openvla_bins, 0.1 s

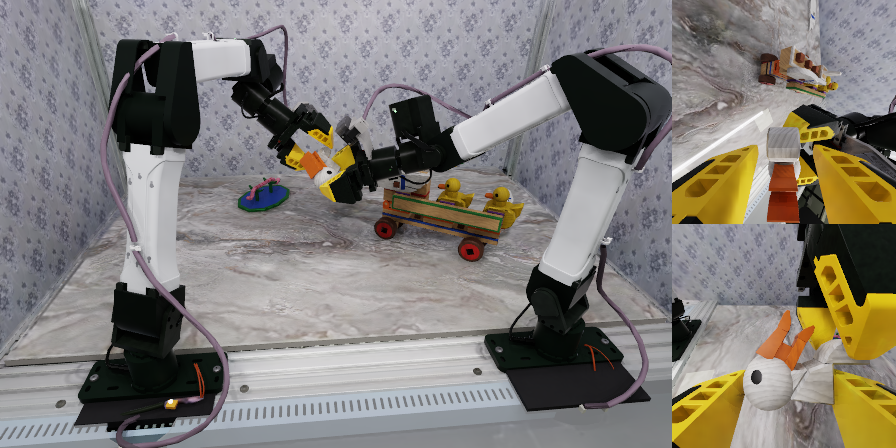R -11 -92 795, -93 18 31, 15 -59 80, 76. L -34 -140 822, 75 59 30, 65 -56 -52, 55. Camera 510, 0 -87 -50

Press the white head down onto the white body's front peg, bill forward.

128 128 128 128 128 128 97 128 127 127 129 128 128 38
